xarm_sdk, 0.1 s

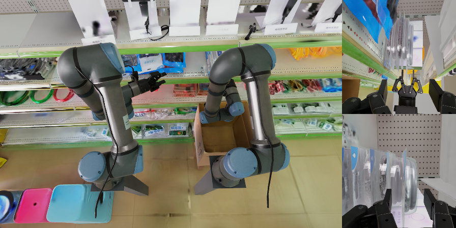R 602 -351 104, 99 11 0, 0 0 100, 45. L 517 10 129, 51 -85 -15, 7 -13 99, 58. Camera -154 -33 953, 46 1 -89, -2 -100 -2
right.set_servo_cartesian([602.5, -350.9, 104.0, 90.0, 0.1, 96.1])
right.set_gripper_position(438)
left.set_servo_cartesian([517.3, 9.6, 129.5, 98.7, -0.4, 31.0])
left.set_gripper_position(560)

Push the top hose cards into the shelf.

right.set_servo_cartesian([592.6, -350.6, 106.0, 89.9, 0.1, 96.0])
right.set_gripper_position(442)
left.set_servo_cartesian([517.1, 9.7, 129.2, 98.8, -0.3, 30.9])
left.set_gripper_position(558)
